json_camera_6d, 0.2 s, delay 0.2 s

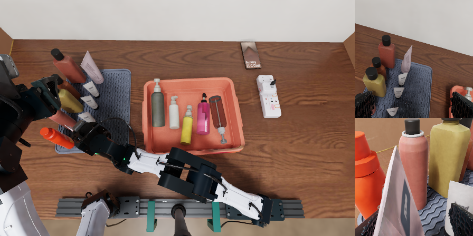R -353 46 706, -84 -41 35, 52 -79 33, 58. L -316 -72 440, -10 -65 75, 97 -23 -7, 68. Camera 802, 2 -36 -93
{"right": {"position": [-0.353, 0.046, 0.706], "rotation": [-0.141, -0.455, -0.879, 0.517, -0.791, 0.327], "gripper": 0.058}, "left": {"position": [-0.316, -0.072, 0.440], "rotation": [-0.220, -0.723, -0.655, 0.970, -0.234, -0.067], "gripper": 0.068}}

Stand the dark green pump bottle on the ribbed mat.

{"right": {"position": [-0.271, 0.073, 0.670], "rotation": [-0.132, -0.448, -0.884, 0.507, -0.797, 0.328], "gripper": 0.058}, "left": {"position": [-0.278, -0.072, 0.478], "rotation": [-0.276, -0.819, -0.503, 0.960, -0.255, -0.113], "gripper": 0.083}}
